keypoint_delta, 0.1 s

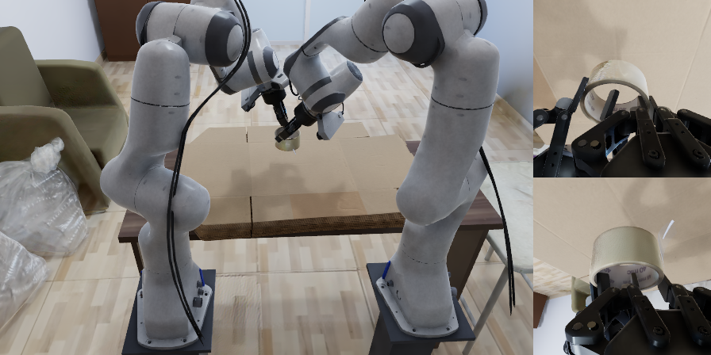R 47 715 1184, -56 78 29, -46 0 -89, 32. L 68 719 1244, 34 94 0, -4 1 100, 9. Camera 895, 0 60 80, 100 0 0

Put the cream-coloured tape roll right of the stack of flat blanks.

R502500489491501476519501533 L498497505500499494500500511
